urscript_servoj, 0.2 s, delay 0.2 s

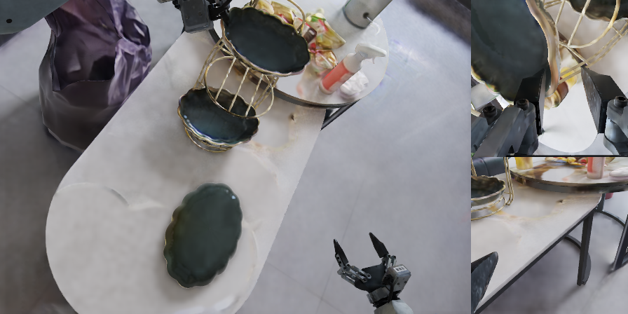R joints -103 48 83 111 45 -24 -46, 420 -448 138, 88 37 -29, 39 -92 2, 101. L joints -45 -65 51 -57 -9 -36 74, 670 0 332, 32 -54 -78, -18 77 -61, 29. Camera 145 65 842, 45 -25 -86, 17 -92 35
servoj([-1.7890, 0.8378, 1.4569, 1.9457, 0.7833, -0.4118, -0.8018]) # right
rq_move(0) # right
servoj([-0.7780, -1.1407, 0.8850, -1.0001, -0.1602, -0.6236, 1.2830]) # left
rq_move(182) # left

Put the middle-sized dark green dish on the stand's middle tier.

servoj([-0.8497, -1.0009, 0.9273, -1.1770, -0.2498, -0.4948, 1.2755]) # left
rq_move(181) # left
